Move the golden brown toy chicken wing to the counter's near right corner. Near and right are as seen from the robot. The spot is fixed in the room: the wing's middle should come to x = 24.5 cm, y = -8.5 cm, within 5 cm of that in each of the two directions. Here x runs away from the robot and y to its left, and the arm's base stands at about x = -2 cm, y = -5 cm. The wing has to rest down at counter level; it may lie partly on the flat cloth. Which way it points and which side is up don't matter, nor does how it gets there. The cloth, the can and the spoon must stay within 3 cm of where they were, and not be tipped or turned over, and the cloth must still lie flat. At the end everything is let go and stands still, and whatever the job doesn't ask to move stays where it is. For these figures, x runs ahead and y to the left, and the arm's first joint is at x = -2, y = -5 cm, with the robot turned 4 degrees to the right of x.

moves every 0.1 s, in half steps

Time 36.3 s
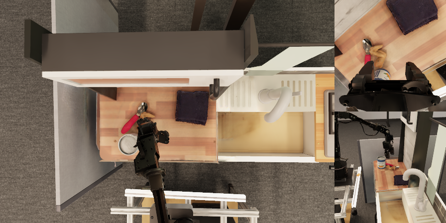C586 R479696244500599513581508442050

R479506497493506505490
R457516494483512511490
R447536494480514513495
R444556490478512513500
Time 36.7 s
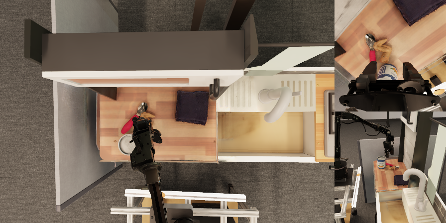C586 R473699243494600506574508434041

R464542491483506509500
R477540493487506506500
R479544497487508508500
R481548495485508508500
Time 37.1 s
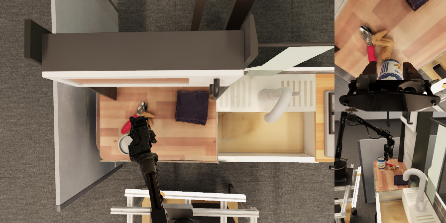C586 R469707242489599496570505429041

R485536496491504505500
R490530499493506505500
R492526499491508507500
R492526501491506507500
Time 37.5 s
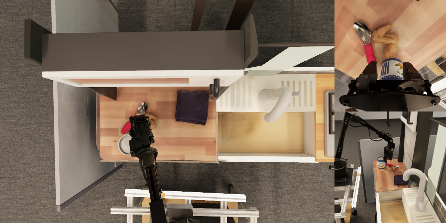C586 R467711241485598491567503426041

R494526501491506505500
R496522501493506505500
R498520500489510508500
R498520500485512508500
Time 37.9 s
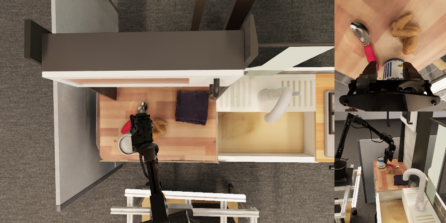C586 R466714241480597487563502422041

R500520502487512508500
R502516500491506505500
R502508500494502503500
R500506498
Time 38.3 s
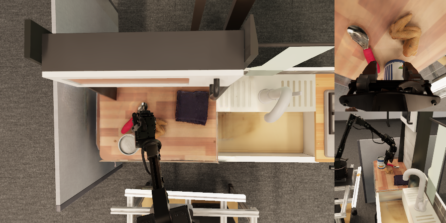C586 R466716242477596484560501420041

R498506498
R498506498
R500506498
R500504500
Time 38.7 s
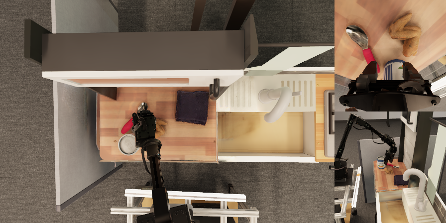C586 R466716241476596483559500420041

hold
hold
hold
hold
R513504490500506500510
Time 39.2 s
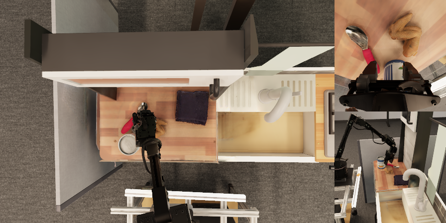C586 R466717241476596483559500419043

R524506484500512500510
R534510481502514500505
R534510487504514499500
R521502493504510499500
